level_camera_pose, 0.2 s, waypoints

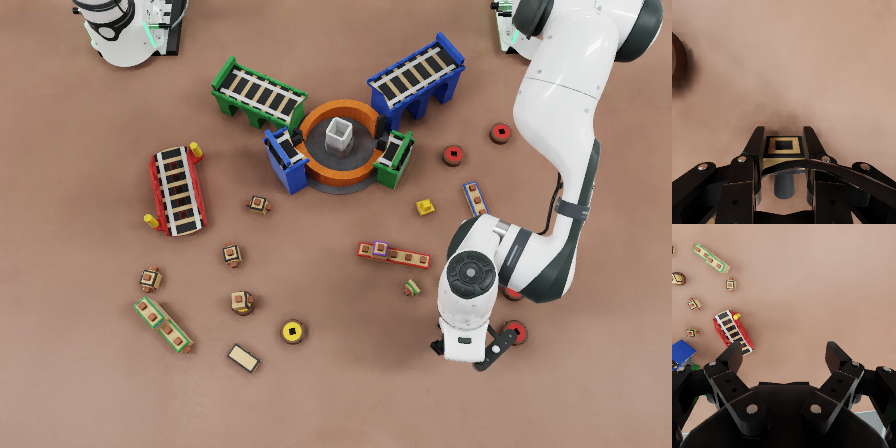R -613 542 313, -2 100 -1, -99 -2 14, 88. L 234 1034 109, 14 98 -16, -77 1 -63, 31. Camera 1059, -1 94 33, 100 1 0
R347635328498600499401498514088 L559758277514598484423501437031

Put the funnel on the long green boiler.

R357639330504600499401504513056 L557749279514598483423500437000
